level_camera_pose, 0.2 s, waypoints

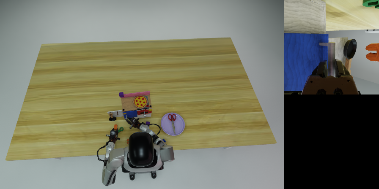R -130 1188 403, -83 18 52, -53 0 -85, 11. L -216 1205 329, 7 41 91, -99 -5 11, 19. Camera 1299, -1 89 46, 100 1 0
R468797351417518552447500415011 L446801332507541591401495511019

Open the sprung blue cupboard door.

R468797350417518552447500415003 L446801332508540591401492512000
